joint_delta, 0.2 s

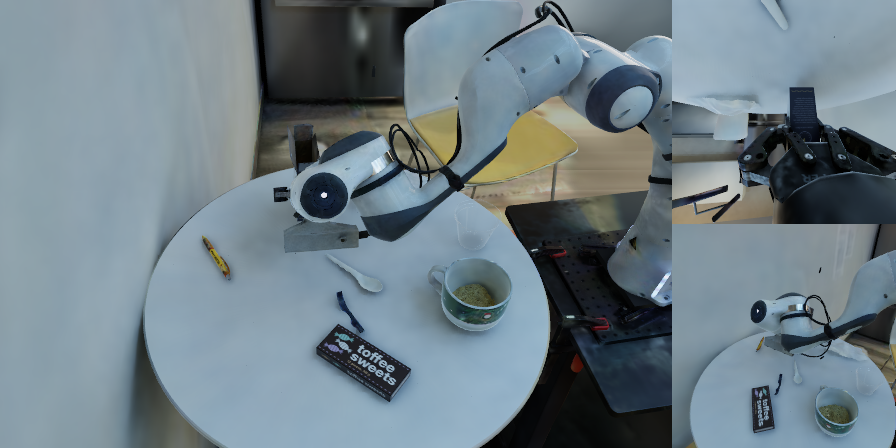R joints -5 41 10 -76 -58 101 117, 721 -160 90, -3 -76 -65, 100 -6 2, 44. Camera 847 787 922, -14 -71 -69, -98 18 1

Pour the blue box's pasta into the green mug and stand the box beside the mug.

R472378538410570500412459
